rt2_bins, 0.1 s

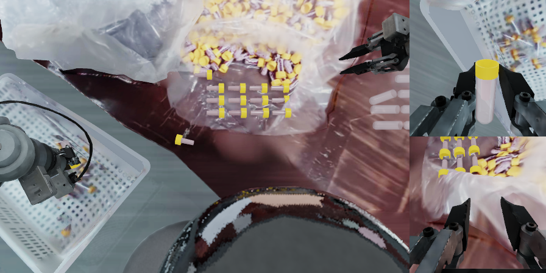R 478 -265 557, 1 72 -69, 100 -7 -6, 31. L 300 369 369, 17 -4 -99, -45 89 -11, 22. Camera 109 39 1233, 29 0 -96, 0 -100 0

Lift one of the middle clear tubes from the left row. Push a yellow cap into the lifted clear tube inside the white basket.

0 127 123 127 119 125 133 179 126 132 117 129 131 135 255
